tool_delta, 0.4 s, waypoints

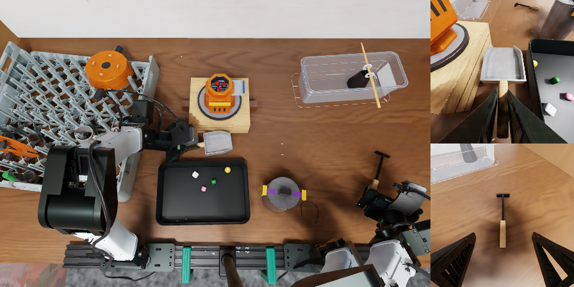R 468 722 104, 33 61 72, 91 0 -42, 89. L -62 741 256, 82 57 9, 11 0 -99, 14. Camera 789, 0 94 33, 100 0 0

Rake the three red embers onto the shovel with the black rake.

R488500526499500500446 L500500500500500500486
